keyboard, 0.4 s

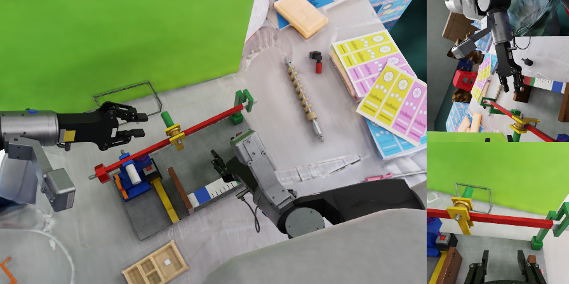R 26 756 252, -48 51 72, 83 1 55, 42. L -133 635 258, 84 48 24, -32 80 -50, 25. Camera 928, 0 94 34, 100 0 0

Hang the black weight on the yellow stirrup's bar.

R> d43 r1 s12 q2 L> a11 r16 s22 k6 q5 l1
